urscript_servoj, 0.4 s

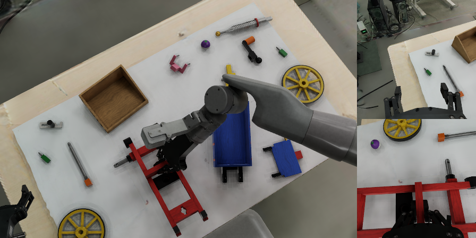R joints 30 31 -49 -83 9 26 61, 380 0 62, -6 70 -71, 99 -4 -13, 12. L joints 4 15 -21 -116 14 54 -51, 465 317 194, 78 -22 -58, -28 -96 -1, 70. Camera 189 64 1038, 27 -16 -95, -51 -86 0
servoj([0.5259, 0.5354, -0.8609, -1.4467, 0.1643, 0.4602, 1.0612]) # right
rq_move(212) # right
servoj([0.0643, 0.2547, -0.3608, -2.0184, 0.2417, 0.9428, -0.8922]) # left
rq_move(0) # left

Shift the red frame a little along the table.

servoj([0.5551, 0.5631, -0.8834, -1.4838, 0.2089, 0.4818, 1.0487]) # right
rq_move(255) # right
